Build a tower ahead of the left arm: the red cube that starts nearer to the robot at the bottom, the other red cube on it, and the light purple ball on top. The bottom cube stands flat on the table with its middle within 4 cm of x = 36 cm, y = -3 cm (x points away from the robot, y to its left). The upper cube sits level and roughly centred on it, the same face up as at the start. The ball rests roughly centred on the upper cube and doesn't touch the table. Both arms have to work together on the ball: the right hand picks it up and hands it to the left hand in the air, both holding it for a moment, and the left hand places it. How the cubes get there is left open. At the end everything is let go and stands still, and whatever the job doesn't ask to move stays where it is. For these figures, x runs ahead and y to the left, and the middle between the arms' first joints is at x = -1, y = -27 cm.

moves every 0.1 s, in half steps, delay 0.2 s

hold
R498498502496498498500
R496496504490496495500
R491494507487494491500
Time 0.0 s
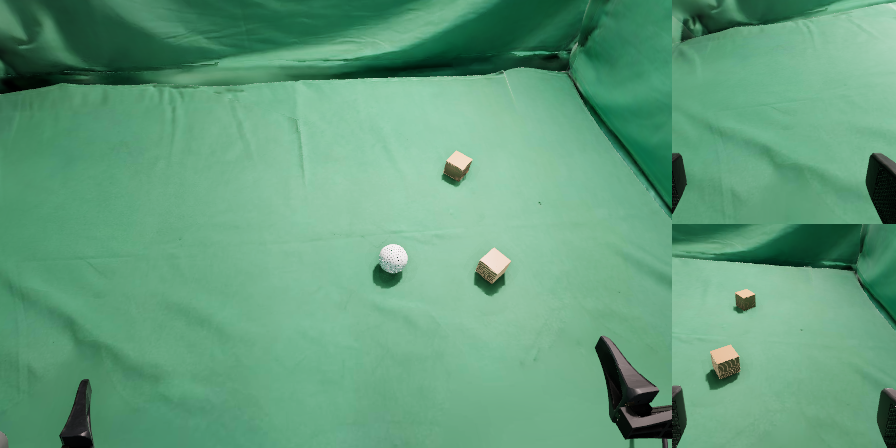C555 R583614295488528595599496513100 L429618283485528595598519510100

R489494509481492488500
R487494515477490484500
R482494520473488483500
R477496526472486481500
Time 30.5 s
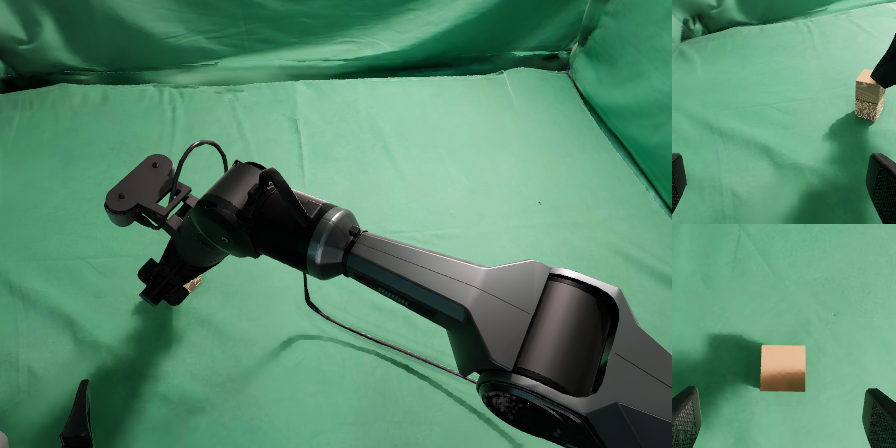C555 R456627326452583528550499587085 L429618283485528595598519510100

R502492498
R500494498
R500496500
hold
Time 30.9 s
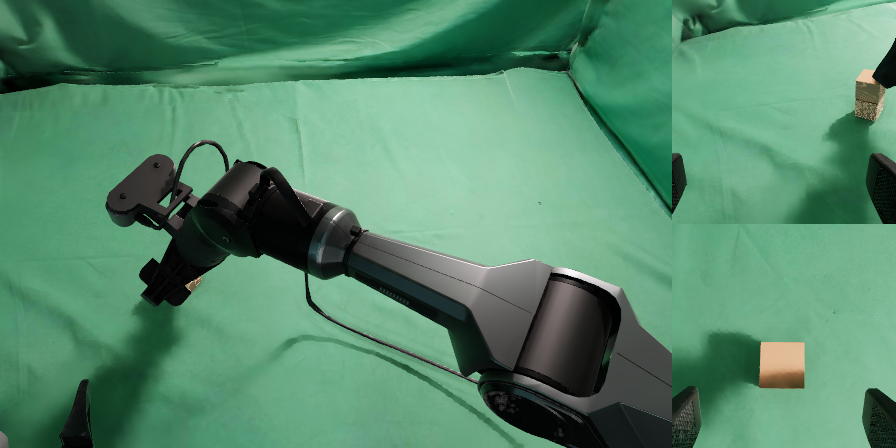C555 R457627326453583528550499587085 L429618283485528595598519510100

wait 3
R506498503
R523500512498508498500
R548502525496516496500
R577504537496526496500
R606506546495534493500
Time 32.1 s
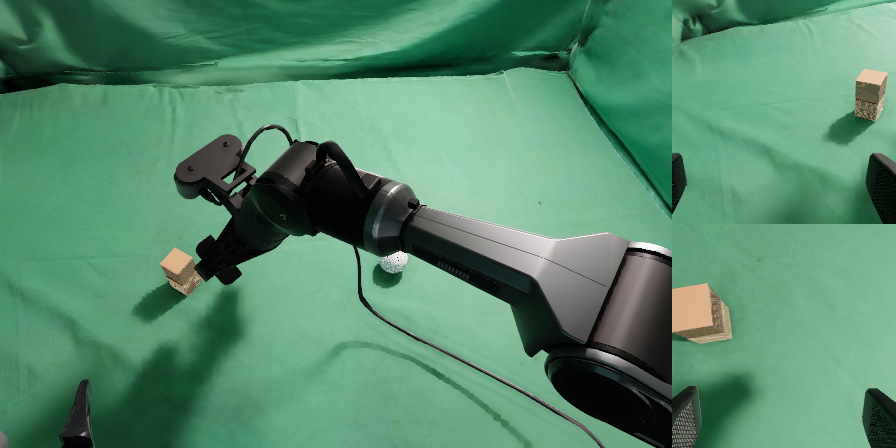C555 R477627332463587532567501574085 L429618283485528595598519510100

R655516513497542494500
R649518500496538496500
R633518493496534496500
R614518487498528498500
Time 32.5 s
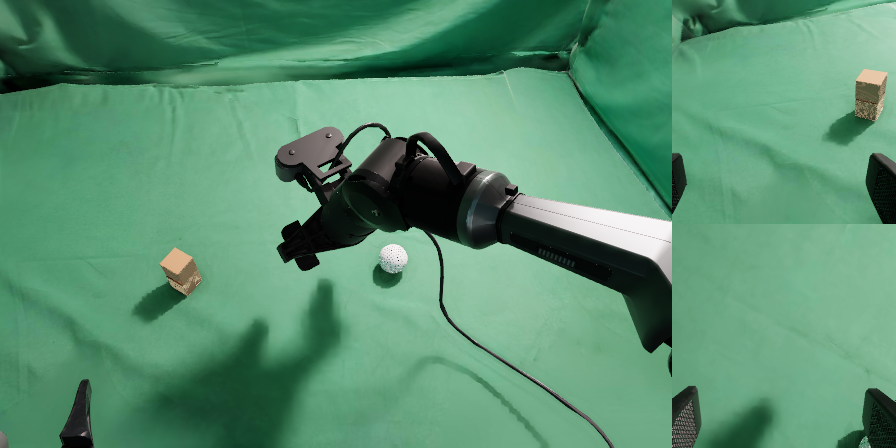C555 R503629335476590536584501554085 L429618283485528595598519510100

R588516488500522498500
R555512491502514498500
R526506498
R508504501
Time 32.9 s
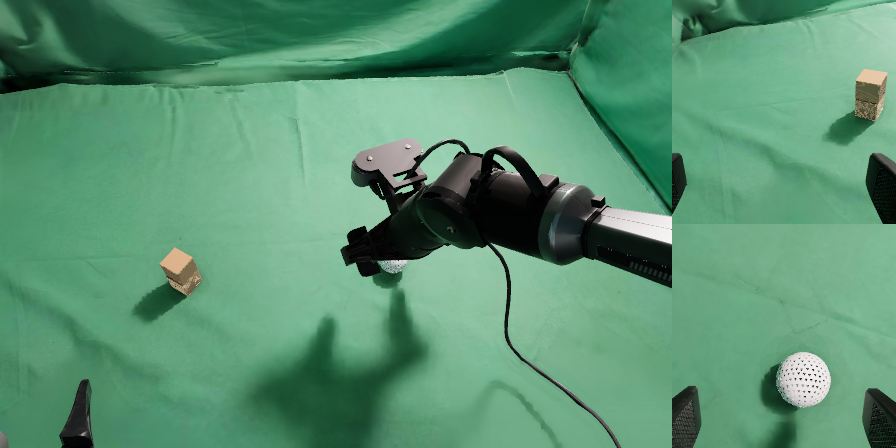C555 R522631333484591537592501539085 L429618283485528595598519510100

R502502502
R502504502
R502504502
R500504502
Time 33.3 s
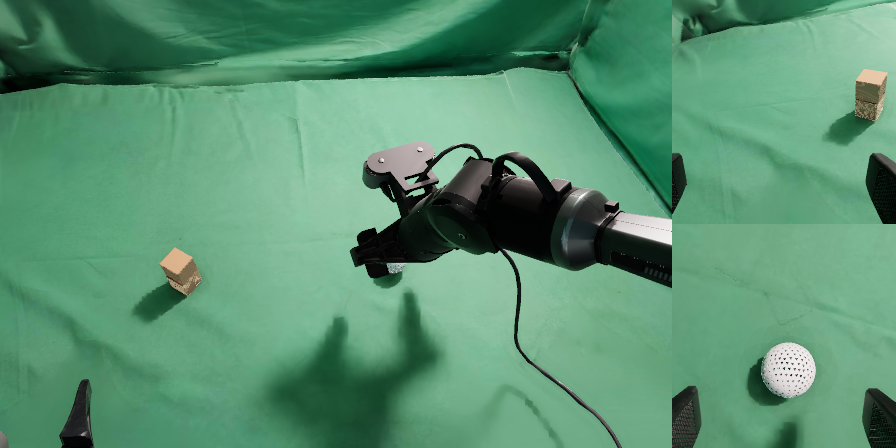C555 R524631332485591538593500537085 L429618283485528595598519510100

hold
hold
hold
hold
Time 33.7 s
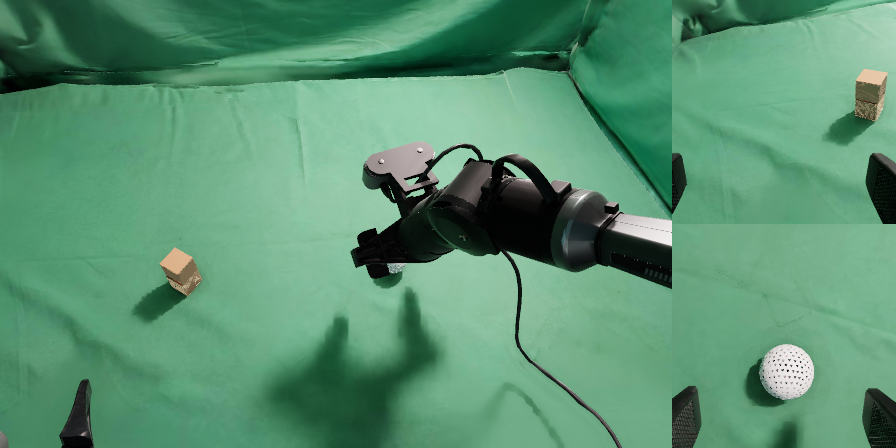C555 R524631333485591539593500538085 L429618283485528595598519510100

hold
R497522510498498500494
R496540520498498500494
R496552524498500500488
R496550522498500500491
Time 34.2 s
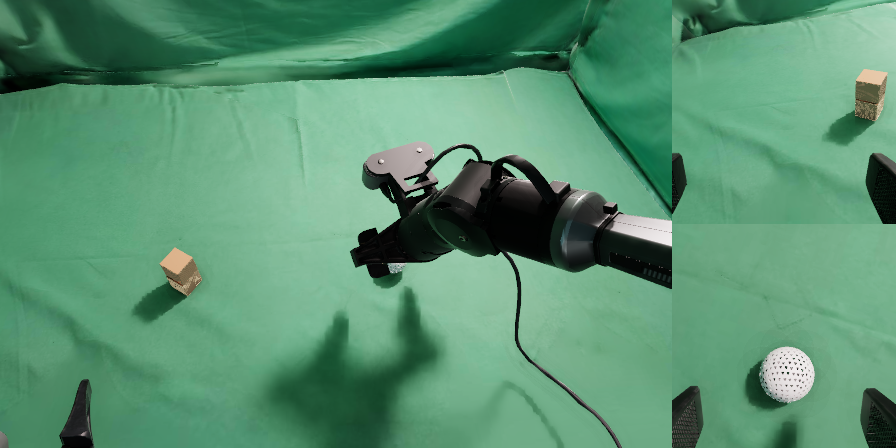C555 R524632333484591539592500538081 L429618283485528595598519510100

R496538518500500500495
R499532512500500500492
R499528506500500500494
R502528502
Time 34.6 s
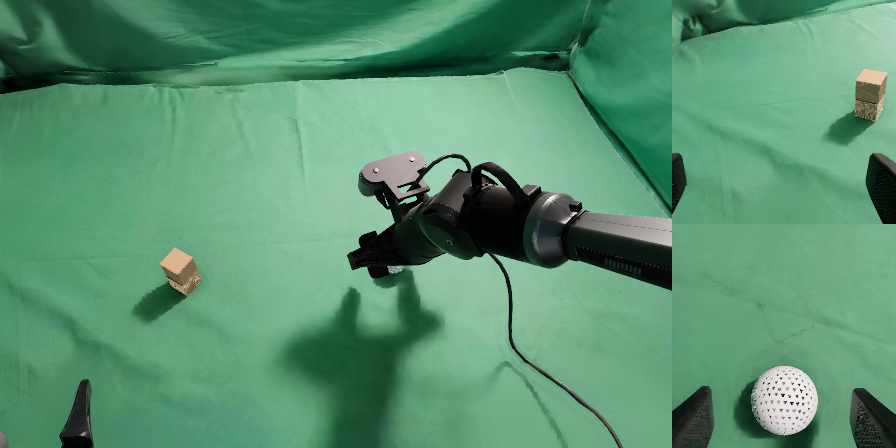C555 R523639336484591539592500539069 L429618283485528595598519510100

R502528502
R504526502
R504526500498502498495
R504526500498502498495
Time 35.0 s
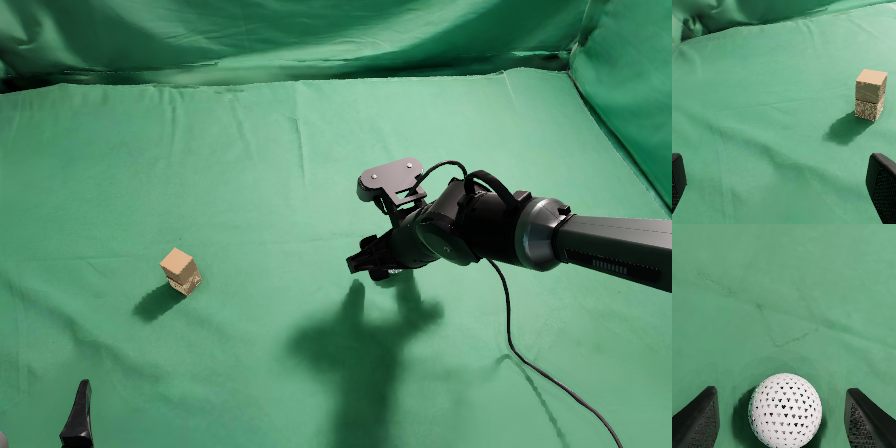C555 R522642337483590539592500539065 L429618283485528595598519510100

R502520500
R502514500
R502510500
R502510500
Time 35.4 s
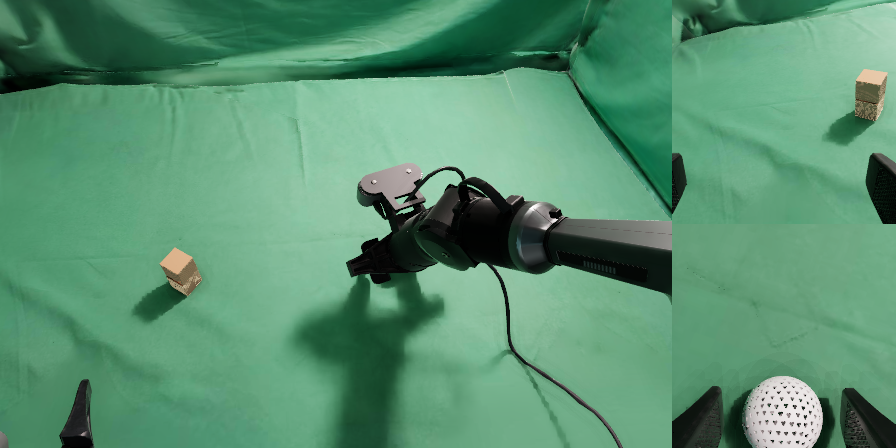C555 R523645337484590539592500538061 L429618283485528595598519510100

R502510498
R502510498
R502508500
R500504500
hold
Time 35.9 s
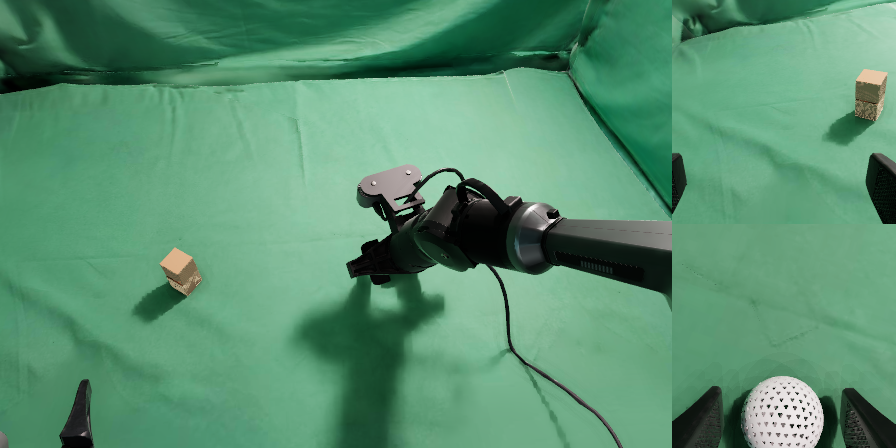C555 R523645337484591539592500538061 L429618283485528595598519510100

hold
hold
R500500500500500500495 L506498501494502495500
R500500500500500500495 L514496501489506493500
R500498500500500500492 L524492502481510488500
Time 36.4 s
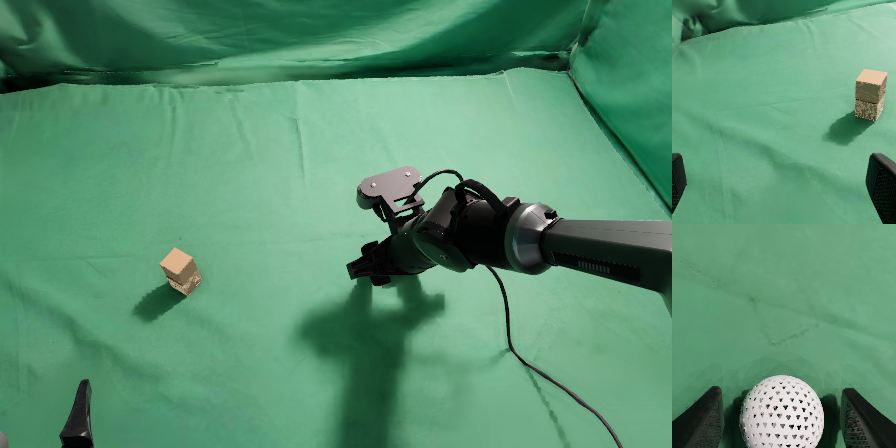C555 R523646337484591539592499538059 L429618283485528595598519510100

R500500500500500500492 L532490505477514486500
R500500500500500500492 L537488508476516482495
R500498500500500500492 L541486510476516480495
R500498500500500500492 L543484514476516480495
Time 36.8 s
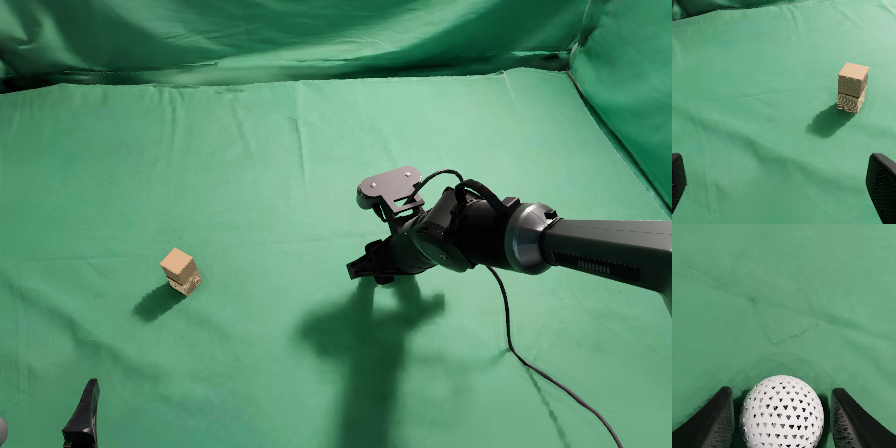C555 R523646337484591539592499538049 L432617284492538592599513503099

R500500500500500500492 L543482516476518480500
R500500500500500500492 L544480520476518480500
R500500500500500500492 L544478522476520478500
R500500500500500500495 L544476526478520476495
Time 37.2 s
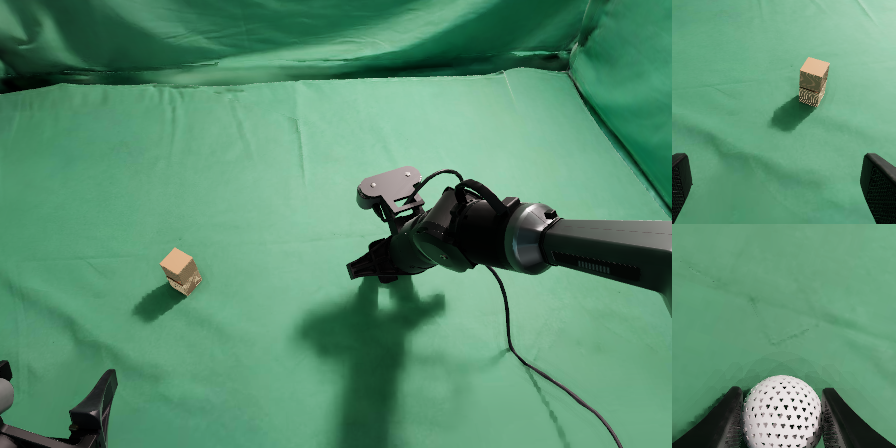C555 R523646337484591539592499538040 L439614286505550587600502493094

R500500500500500500495 L545476530480522476495
R500470500498502504506 L547472535484524474495
R498440500493504505500 L547472535486522475500
R498442500495504506500 L532480523492514483500
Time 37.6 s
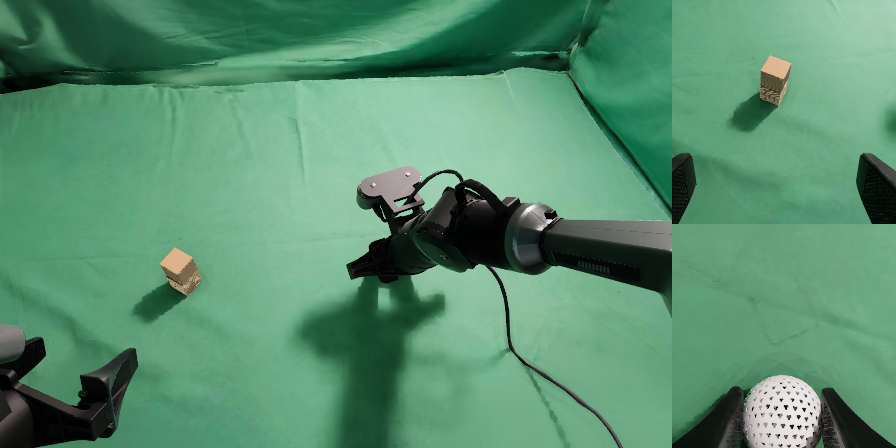C555 R523646337484591539592499538039 L446611290519559578598489484089

R492438497487508515500 L530482523492514483500
R488442495478512524500 L532482525492516483500
R482440494471516531500 L537478532492518481500
R474436494469518535500 L539476534492518479500
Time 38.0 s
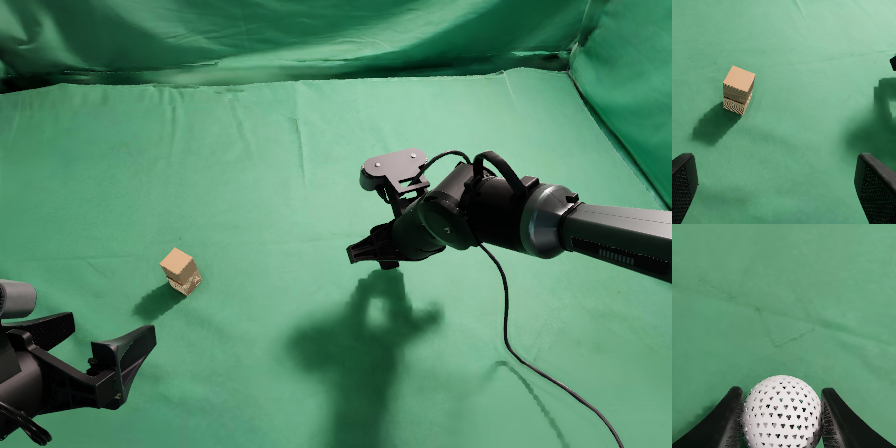C555 R523638337482592534594506535039 L451608295532561573595478477087

R469438491469518535500 L537476534492516479495
R465440491469516535500 L537478534492516479495
R461444488469516535500 L537478532494516481500
R457448490469516535500 L537480532496516482500
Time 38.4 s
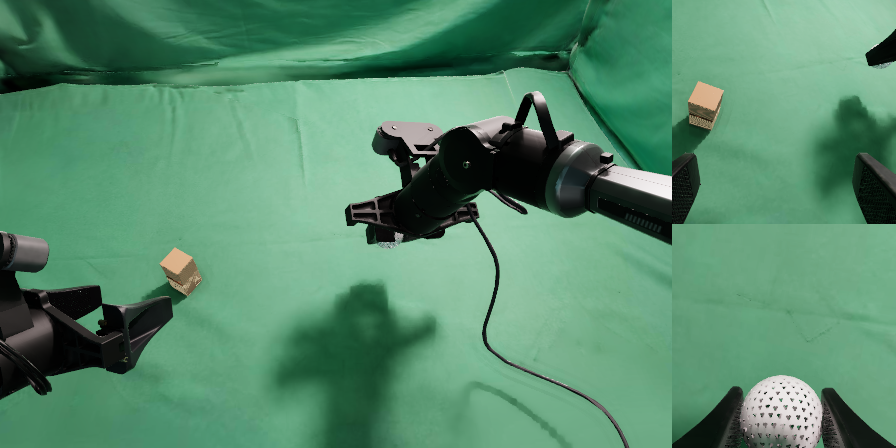C555 R519630337468592521594528520039 L456604300543560567590467472084

R453456490467518535500 L535480531496516482500
R451460489467518533500 L535480531496516482500
R451462489465518533500 L533482531496516482500
R449462489465518535500 L533480531498514482500
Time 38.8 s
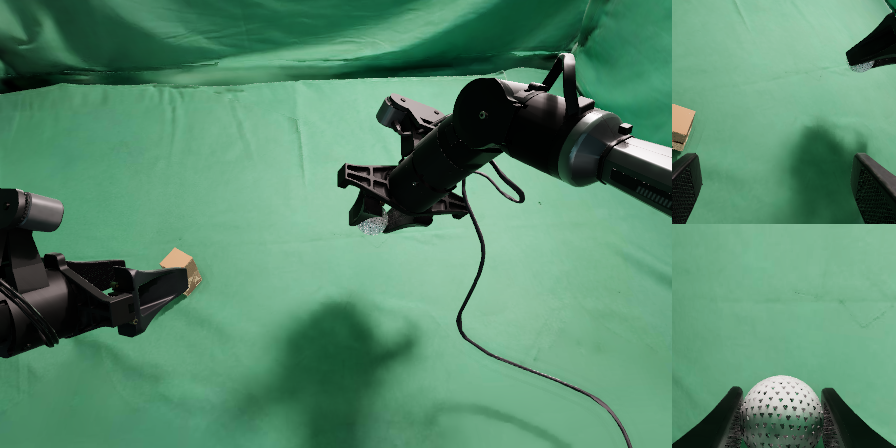C555 R513622336453588511588547505039 L460602307553558562585458468083

R447464489465518535500 L531482531498514482495
R447464491465520535500 L529482531500514482495
R447462491467520535500 L529484531500514482500
R447460491466520537500 L527484529500512482500
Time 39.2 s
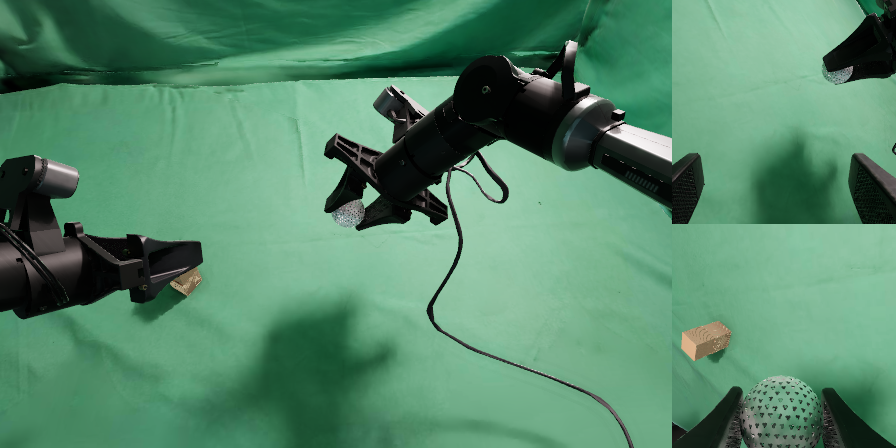C555 R505617335438579501578561486039 L464601312561555557579450464079

R446460493466518537500 L527484529500512484500
R444460495466518537500 L525484529500512484500
R446460495466518537500 L525484529502510484500
R446458493466518537500 L523486528502510484500
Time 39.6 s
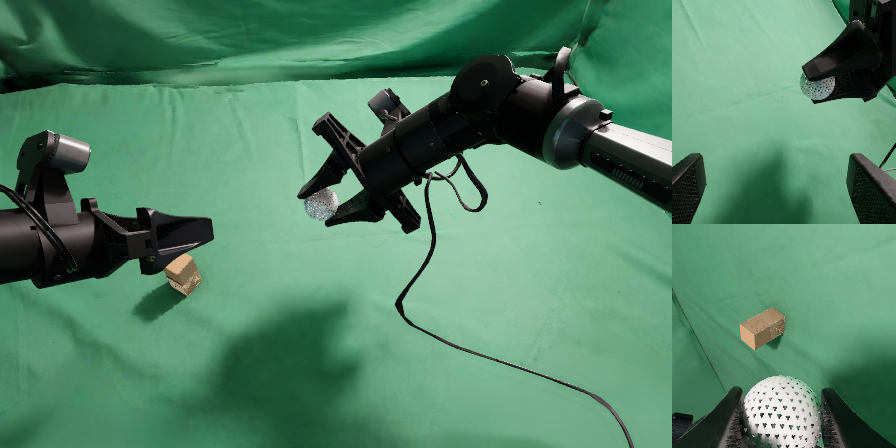C555 R497612335425566497563570465039 L467600318568550554573443461078

R448460493469518533500 L524486524502510484495
R454468494471516529500 L520488520501510486495
R461476492476512524500 L519488516503508488500
R473486493482508516500 L515488509503508492500
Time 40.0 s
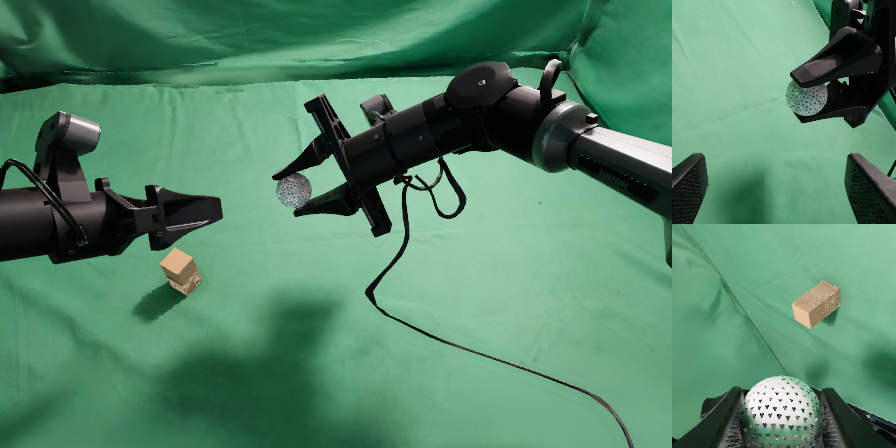C555 R489606334414550496545573448039 L469599323572546552568438460075

R478488494485506513500 L513488507503506492500
R480490494487506513500 L514490505501506492500
R478490494487506513500 L514490505501506492500
R478490494487506513500 L514490505503506492500
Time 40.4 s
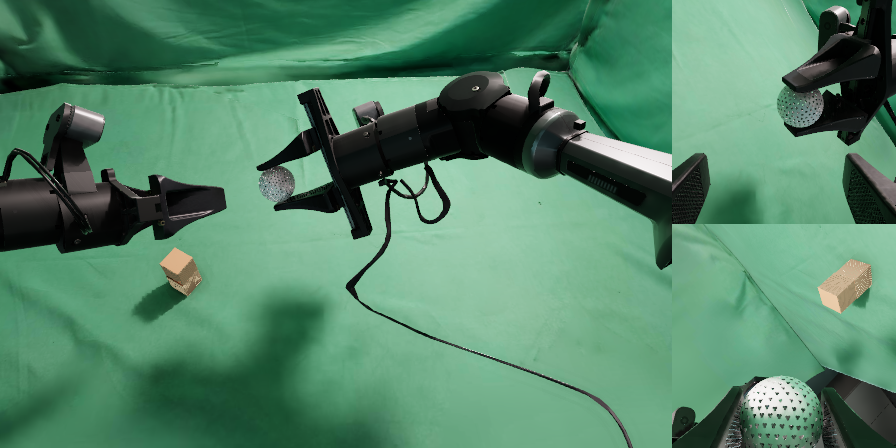C555 R485603335409542497535571439039 L470598325574543551565436459074

R478490494487506513500 L513490507503506492500
R480490494487506513500 L513490507503508492500
R484494495491504509500 L514490503503506494500
R490496495495502506500 L512490499502506496500
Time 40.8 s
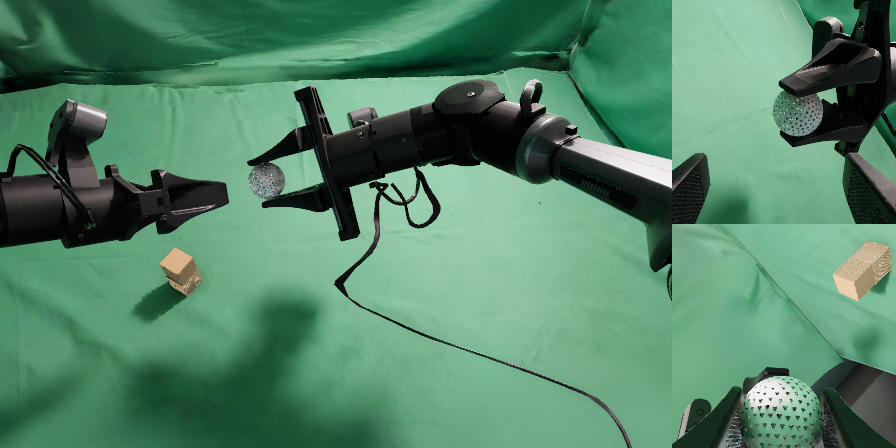C555 R482601334407536497528569434039 L470598327576542551564435458074

R494500495 L510490497502506496500
R494500495 L508492499502504496500
R494500495 L508492499502504496500
R495500493 L508494499
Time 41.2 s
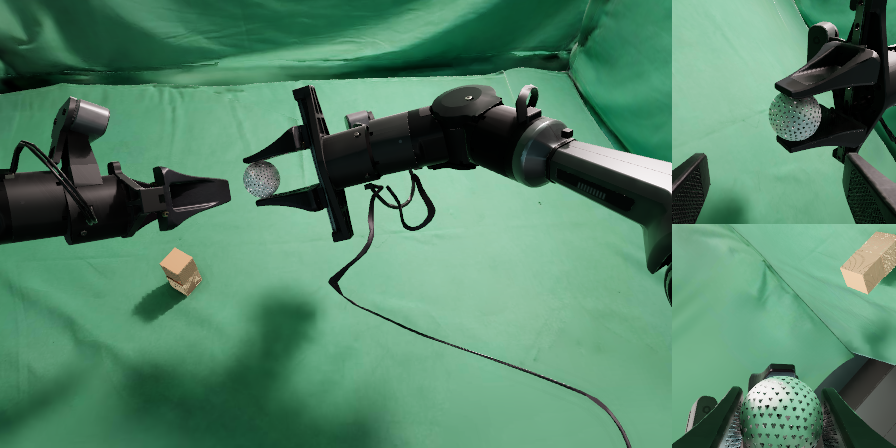C555 R481601334406534498526568431039 L471598327576541550563435458074

R496500496 L506496499
L502498498
hold
hold
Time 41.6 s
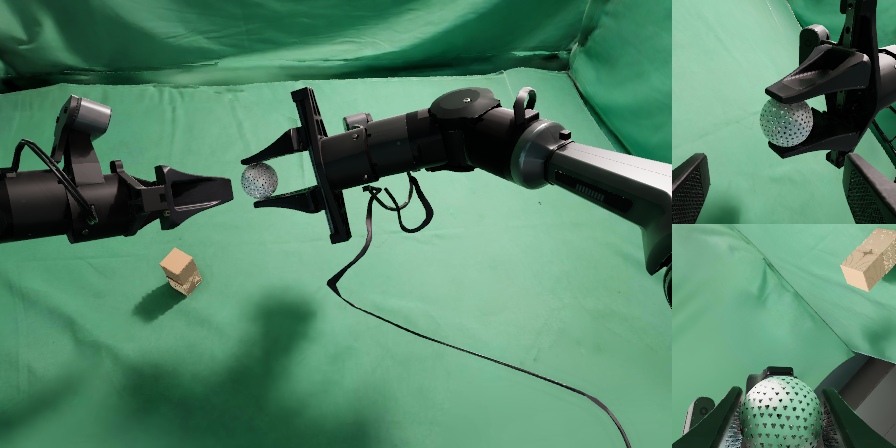C555 R481601334406533498525568431040 L472597327578539549561434456074

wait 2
L521504514
L538508524
L543508530
L526506525
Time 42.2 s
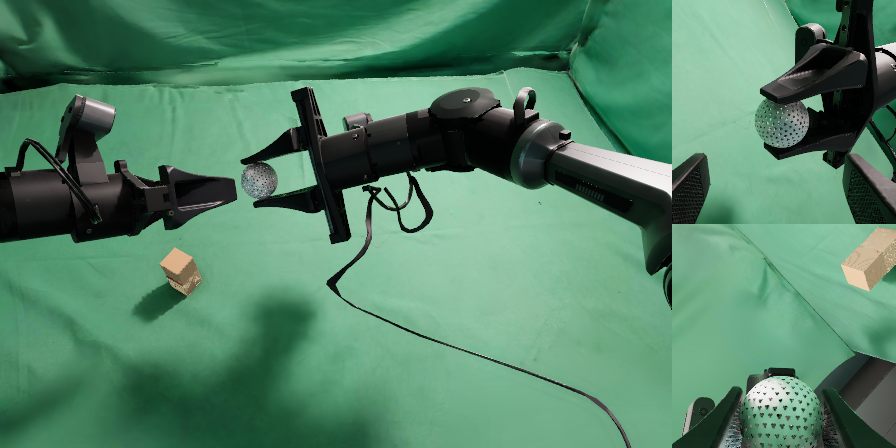C555 R481601334406533498525568431040 L474597327579539548560434455074

L518508522500496500495
L518510522500496500495
L518510522500496502495
L516510520
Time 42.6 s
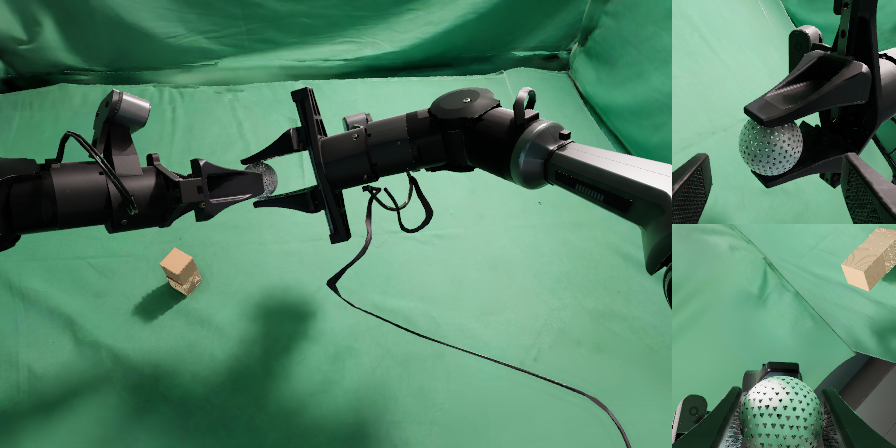C555 R481601334406533498525568431040 L480599330579539547559433455071

L509506515
L507506515502496502494
L509506515502496502495
L511506515
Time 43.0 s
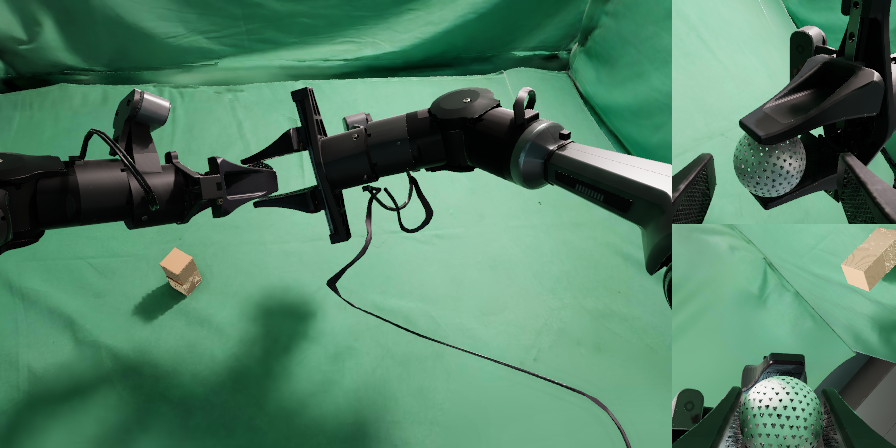C555 R481601334406533498525568431040 L483600332579539547560433455066

L507506513
L503504512502496502495
L501504510502496502495
L499502508502496502492
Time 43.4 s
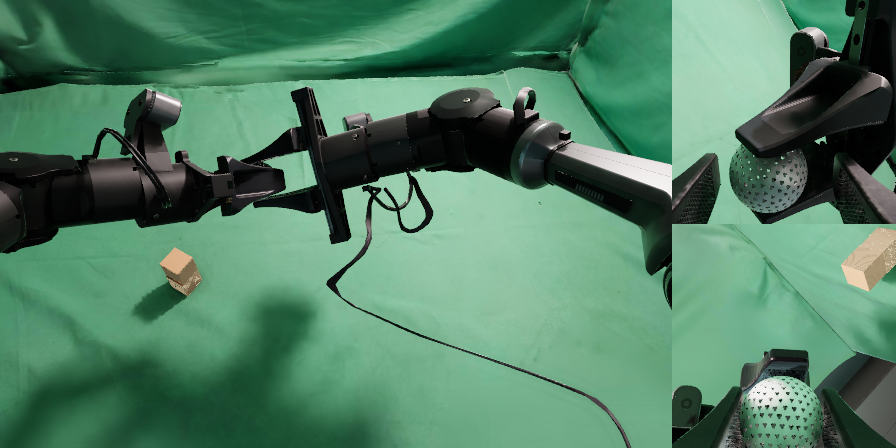C555 R481601334406533498525568431040 L485601333579539547560433456061

L497502508502496502492
L497500508500498502492
L497502506500498502492
L497502506500498502492
